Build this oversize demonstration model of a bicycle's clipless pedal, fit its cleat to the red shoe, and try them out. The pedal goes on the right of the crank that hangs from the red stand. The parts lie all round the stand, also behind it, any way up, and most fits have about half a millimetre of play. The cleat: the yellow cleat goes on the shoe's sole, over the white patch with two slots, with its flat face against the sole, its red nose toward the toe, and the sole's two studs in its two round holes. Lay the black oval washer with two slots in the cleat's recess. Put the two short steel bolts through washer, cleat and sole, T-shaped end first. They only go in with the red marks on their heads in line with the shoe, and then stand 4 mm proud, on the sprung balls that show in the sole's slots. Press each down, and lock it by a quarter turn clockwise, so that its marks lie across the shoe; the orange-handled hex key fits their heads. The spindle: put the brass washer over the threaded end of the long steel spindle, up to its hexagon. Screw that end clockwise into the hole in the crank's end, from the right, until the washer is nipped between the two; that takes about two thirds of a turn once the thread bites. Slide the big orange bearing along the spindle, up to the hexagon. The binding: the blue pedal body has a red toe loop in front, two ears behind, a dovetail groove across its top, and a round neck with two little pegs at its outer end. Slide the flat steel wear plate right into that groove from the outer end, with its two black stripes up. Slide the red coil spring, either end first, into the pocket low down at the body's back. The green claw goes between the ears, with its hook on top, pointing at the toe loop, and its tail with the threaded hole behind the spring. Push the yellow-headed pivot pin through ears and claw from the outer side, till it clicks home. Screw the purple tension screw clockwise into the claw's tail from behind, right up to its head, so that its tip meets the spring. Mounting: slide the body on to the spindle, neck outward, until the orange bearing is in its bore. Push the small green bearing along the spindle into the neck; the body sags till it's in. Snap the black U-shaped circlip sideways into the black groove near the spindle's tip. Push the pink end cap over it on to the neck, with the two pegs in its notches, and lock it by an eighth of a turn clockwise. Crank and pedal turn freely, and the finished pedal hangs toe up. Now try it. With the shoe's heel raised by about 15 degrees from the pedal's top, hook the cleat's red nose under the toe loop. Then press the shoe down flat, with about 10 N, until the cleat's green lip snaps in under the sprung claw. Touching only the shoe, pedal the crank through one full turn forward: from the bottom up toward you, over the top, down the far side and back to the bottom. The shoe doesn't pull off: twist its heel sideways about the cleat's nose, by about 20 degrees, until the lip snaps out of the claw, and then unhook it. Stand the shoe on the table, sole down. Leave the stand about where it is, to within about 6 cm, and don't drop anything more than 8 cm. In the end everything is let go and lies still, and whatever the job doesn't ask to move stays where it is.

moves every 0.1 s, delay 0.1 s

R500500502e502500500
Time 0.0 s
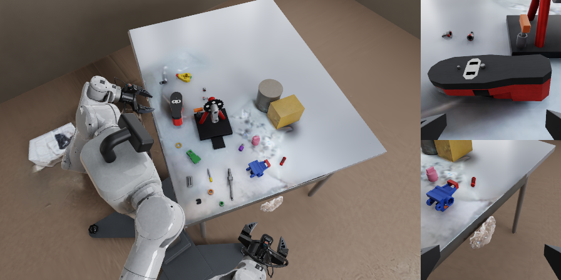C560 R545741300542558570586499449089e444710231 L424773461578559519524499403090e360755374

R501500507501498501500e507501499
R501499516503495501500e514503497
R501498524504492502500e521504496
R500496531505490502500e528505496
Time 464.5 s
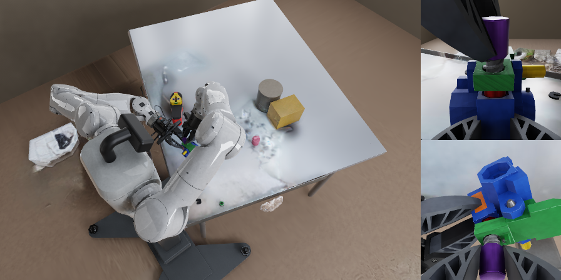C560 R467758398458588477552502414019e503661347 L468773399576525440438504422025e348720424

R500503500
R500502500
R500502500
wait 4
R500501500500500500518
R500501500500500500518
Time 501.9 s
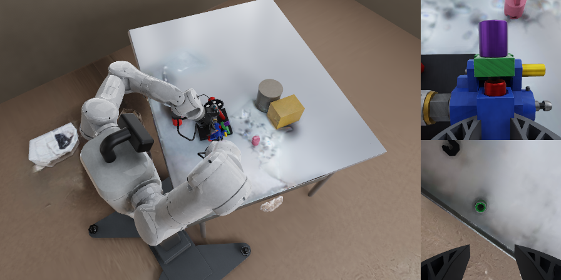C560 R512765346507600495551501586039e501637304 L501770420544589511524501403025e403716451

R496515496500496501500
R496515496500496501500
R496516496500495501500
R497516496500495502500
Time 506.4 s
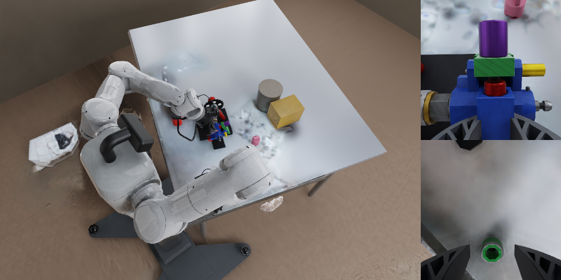C560 R508795342500600500529500596039e518656318 L501770420544589511524501403025e403716451

R500503500
R500504500
R501504500
R500503500
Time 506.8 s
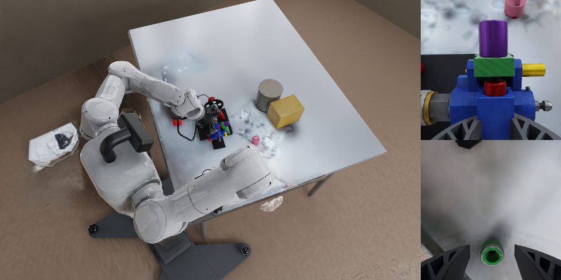C560 R508797342500600500529500596039e519657319 L501770420544589511524501403025e403716451

R500503500
R500504500
R500504500
R500503500
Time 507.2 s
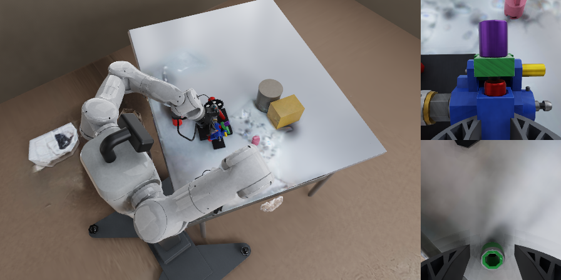C560 R508798342500600500529500596039e519658319 L501770420544589511524501403025e403716451

R500503500
R501503500
R500503500
hold
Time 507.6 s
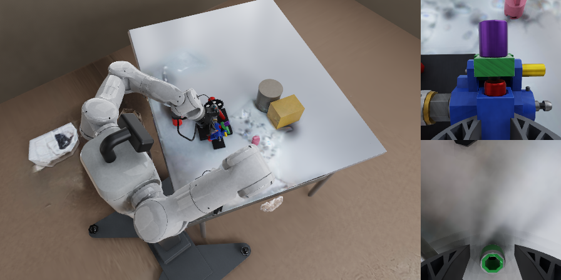C560 R508799342500600500529500596039e520659320 L501770420544589511524501403025e403716451

hold
R501500500500499501461
R501500500500499501461
R501500499500500500476
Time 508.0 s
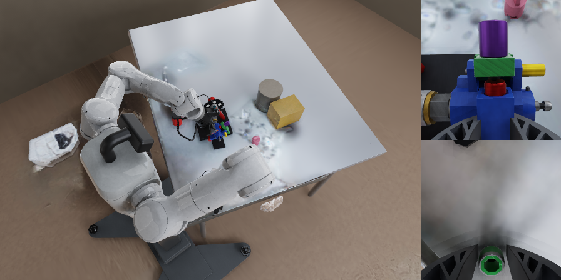C560 R508799342500600500528500596025e520660320 L501770420544589511524501403025e403716451

R500500499500500500480
R500500499500500500480
R501500499500500500480
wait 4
R500496499
R500491500
R500486504503501501490
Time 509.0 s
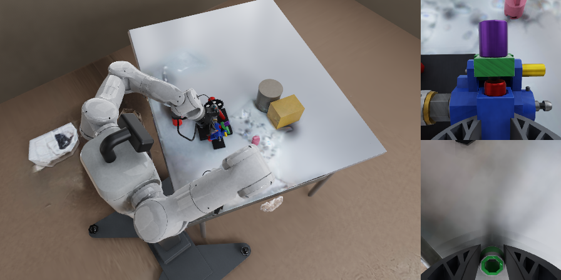C560 R509799342500600500528500596021e520659319 L501770420544589511524501403025e403716451

R499483509507501502490
R500487512509500502490
R499492513509500502490
R499494513509501503490
